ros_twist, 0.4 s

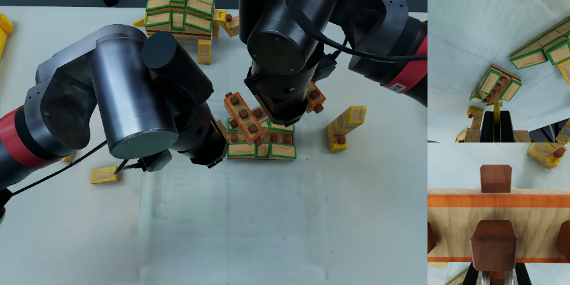R 372 -114 149, -2 -10 -100, -87 -49 7, 31. L 305 6 156, 11 -32 -94, 86 50 -7, 6. Camera 154 0 623, 29 0 -96, 2 -100 1

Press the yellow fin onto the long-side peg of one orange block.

right_twist: {linear: {x: 0.000, y: 0.000, z: 0.000}, angular: {x: 0.00, y: 0.00, z: 0.00}}
right_gripper: {position: 0.000}
left_twist: {linear: {x: 0.012, y: -0.021, z: 0.007}, angular: {x: 0.00, y: -0.01, z: 0.00}}
left_gripper: {position: 0.000}
